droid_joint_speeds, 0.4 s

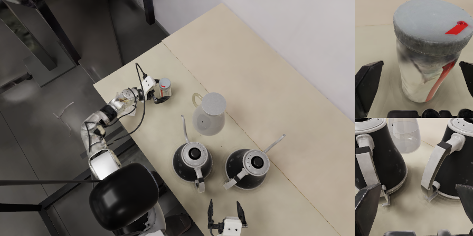R joints 8 -49 -35 -34 46 39 54, 235 -166 156, 58 74 -34, 78 -62 -2, 81. L joints -7 63 -1 23 -57 7 -24, 340 340 58, 91 -13 -40, -14 -99 1, 82. Camera 102 -88 996, 21 29 -94, 81 -59 0

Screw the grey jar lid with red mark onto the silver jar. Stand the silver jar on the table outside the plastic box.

[0.00, 0.00, 0.00, 0.00, 0.00, 0.00, 0.00, 0.00, 0.04, 0.01, 0.03, -0.03, -0.01, 0.00, 0.00, 0.00]
